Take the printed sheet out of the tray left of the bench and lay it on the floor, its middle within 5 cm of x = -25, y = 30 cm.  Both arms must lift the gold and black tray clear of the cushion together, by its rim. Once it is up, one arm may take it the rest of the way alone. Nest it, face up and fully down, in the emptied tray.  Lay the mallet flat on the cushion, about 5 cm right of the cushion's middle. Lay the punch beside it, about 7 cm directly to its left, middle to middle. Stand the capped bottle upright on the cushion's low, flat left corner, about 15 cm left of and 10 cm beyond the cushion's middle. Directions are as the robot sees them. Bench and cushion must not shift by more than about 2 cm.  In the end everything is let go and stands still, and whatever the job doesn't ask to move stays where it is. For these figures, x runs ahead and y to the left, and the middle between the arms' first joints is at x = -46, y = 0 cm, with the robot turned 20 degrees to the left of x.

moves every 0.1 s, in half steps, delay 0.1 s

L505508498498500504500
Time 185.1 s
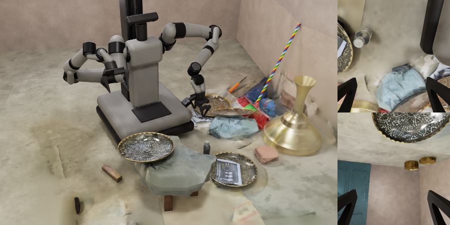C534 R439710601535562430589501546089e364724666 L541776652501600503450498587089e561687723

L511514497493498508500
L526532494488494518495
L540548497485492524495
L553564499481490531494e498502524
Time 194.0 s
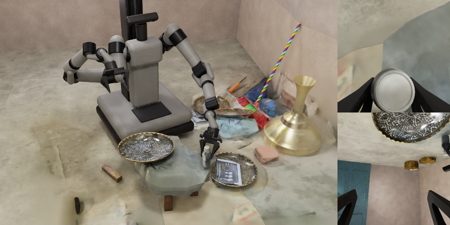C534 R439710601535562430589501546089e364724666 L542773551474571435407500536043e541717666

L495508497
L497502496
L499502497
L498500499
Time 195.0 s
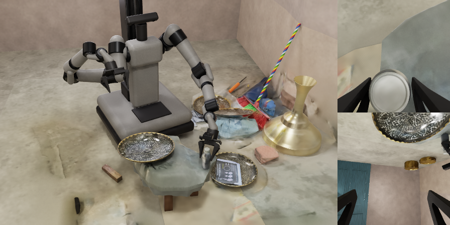C534 R439710601535562430589501546089e364724666 L541774551474571434407500537068e540717666

hold
hold
hold
hold
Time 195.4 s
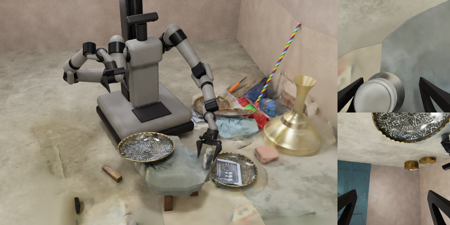C534 R439710601535562430589501546089e364724666 L541774551474571434407500537071e540717666

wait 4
R502506501504496497500 L502492505
R506510501507494495500 L505484512
R512522504516486488489 L514466525
R516528504524480481489e508524489 L526460541
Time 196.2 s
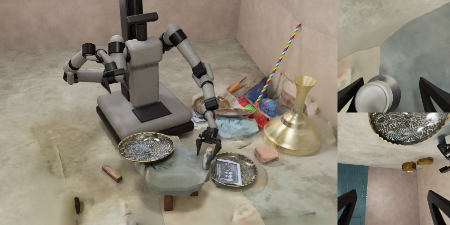C534 R440712601539564434587497549087e365725666 L540770551472570434407499538071e542717668

R521536507531478476460e510528485 L542478552499496497500
R527534512533476472460 L555500559497496496500
R530536516536474472465 L570546572499492497500
R529540513539478473486 L579582581501490498500
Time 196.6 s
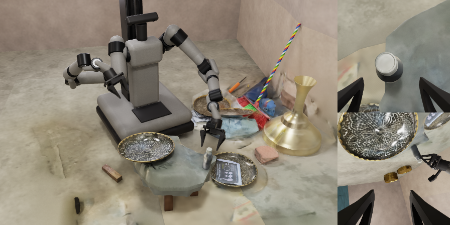C534 R445720604559569458576471558037e366729664 L547765560474568432407501537071e550717678

R533540518541480474500 L580598584504486497500
R534542521541482474500 L576596582505482496500
R535544523543484475500 L572588577505478496500
R539542525543486475500 L568588575506476494500
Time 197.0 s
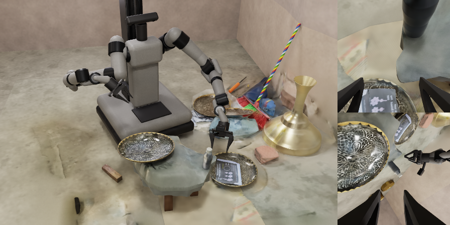C534 R452729608576564488559440554029e366731662 L562782575482570431404503528071e555723690

R543542525545488476500 L570592576507474492500
R544544528546490477500 L569590578507472492500
R549546531547490480500 L567592579505468491500
R553548533548492483500 L568592580506466489500
